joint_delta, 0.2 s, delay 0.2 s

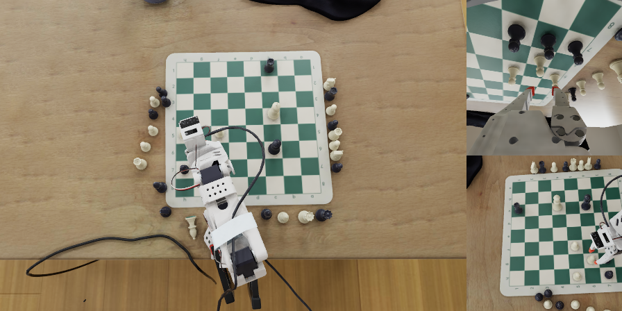R joints -17 -57 68 47 -269, 159 54 64, 52 16 -84, -26 96 2, 23. Camera 1 0 715, 20 -2 -98, -7 -100 1

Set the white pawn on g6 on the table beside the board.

R510650462467492501
